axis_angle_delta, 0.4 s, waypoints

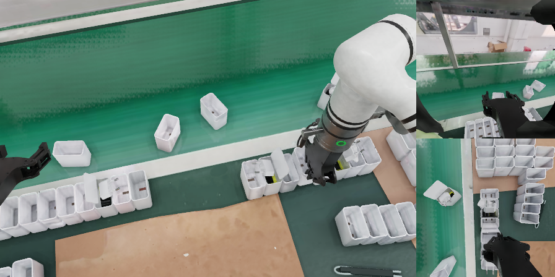R 415 -258 66, 0 1 -100, -100 0 0, 2. L 524 213 161, 81 -15 -57, -17 -99 2, 62. Camera 185 -12 706, 47 -11 -87, -23 -97 0

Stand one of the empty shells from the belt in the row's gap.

right position: 0.1 0.0 -1.4; rotation: -0.84 -0.53 0.13 0.2; gripper: 0.0
